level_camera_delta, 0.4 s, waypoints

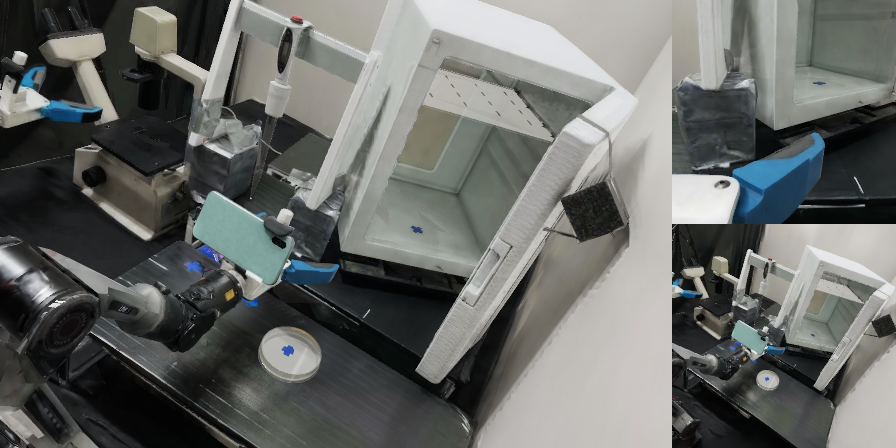R 104 549 754, 58 1 82, 82 1 -58, 145. Camera 631, 16 54 83, 96 -29 0

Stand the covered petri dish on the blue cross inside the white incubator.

R471513330489526510500
